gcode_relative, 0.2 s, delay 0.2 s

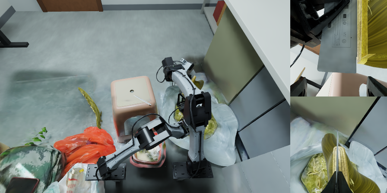R 488 -260 587, 36 -77 -52, -77 -56 31, 1. L 376 -207 544, 98 18 8, 16 -50 -85, 67. Camera -107 20 1297, 55 -1 -84, -2 -100 0

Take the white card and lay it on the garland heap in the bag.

T1 G91 G1 X-0.2 Y0.4 Z-0.4 A0.0 B0.0 C0.0 S0.0
T2 G91 G1 X-4.8 Y28.2 Z7.4 A-2.8 B2.6 C-0.7 S68.0
